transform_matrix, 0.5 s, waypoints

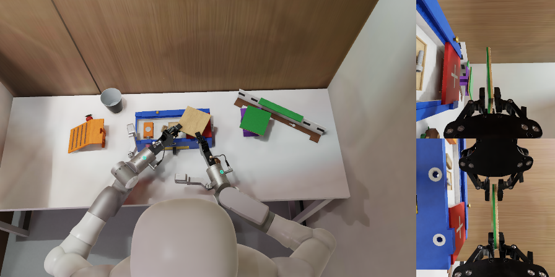R 524 -18 152, 93 37 -1, 0 0 100, 7. L 558 55 150, 69 -72 0, 0 0 100, 14. Camera 1 -25 1228, 43 -2 -90, -3 -100 1
right matrix: -0.368 0.004 0.930 0.524 0.930 0.005 0.368 -0.018 -0.003 1.000 -0.005 0.152; gripper: 0.007
left matrix: 0.721 0.003 0.693 0.558 0.693 0.002 -0.721 0.055 -0.003 1.000 0.000 0.150; gripper: 0.014

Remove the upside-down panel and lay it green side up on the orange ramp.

right matrix: -0.368 0.004 0.930 0.524 0.930 0.006 0.368 -0.018 -0.004 1.000 -0.006 0.152; gripper: 0.023
left matrix: 0.722 0.003 0.692 0.558 0.692 0.002 -0.722 0.055 -0.004 1.000 -0.001 0.150; gripper: 0.000
